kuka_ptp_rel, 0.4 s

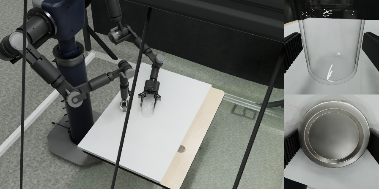R joints -48 94 34 -71 33 99 28, 405 -47 0, 0 0 -100, 45 -90 -1, 75. L joints -106 -95 112 -56 -99 52 109, 548 -27 49, 29 -95 -8, -96 -29 -1, 72. Camera 1166 -1323 1587, -32 63 -71, 89 45 0

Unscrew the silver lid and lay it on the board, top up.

R: PTP_REL {A1 0.26, A2 0.14, A3 0.09, A4 -0.56, A5 0.16, A6 0.79, A7 0.37}
R: GRIP(74.5)
L: PTP_REL {A1 0.62, A2 0.94, A3 0.86, A4 -1.98, A5 -0.09, A6 -0.52, A7 -1.38}
L: GRIP(74.8)
